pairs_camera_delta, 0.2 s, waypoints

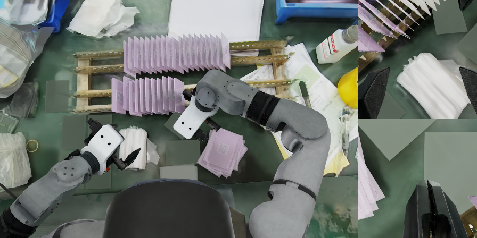R 41 10 690, -19 43 88, -79 -60 12, 0. L -122 46 620, 50 -38 78, 72 69 -12, 74. Camera 696, 0 -19 -98

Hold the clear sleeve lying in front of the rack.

R: position x=+0 y=-2 z=-2 rotation rx=+0.4 ry=+0.1 rz=+0.3 grip=+15 | L: position x=+12 y=+5 z=+3 rotation rx=-0.3 ry=+0.8 rz=-0.2 grip=-1
